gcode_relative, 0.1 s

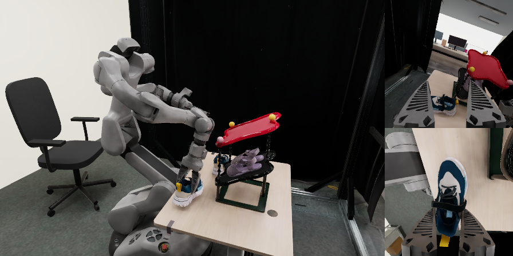R 390 -174 91, -23 -19 -95, 96 -21 -19, 80. L 359 269 346, 94 2 -35, 14 -94 31, 118. Camera 780 -1136 786, -32 88 -34, 94 34 0

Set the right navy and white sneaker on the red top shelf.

T1 G91 G1 X0.8 Y-0.6 Z-0.2 A0.0 B0.0 C0.0 S70.1
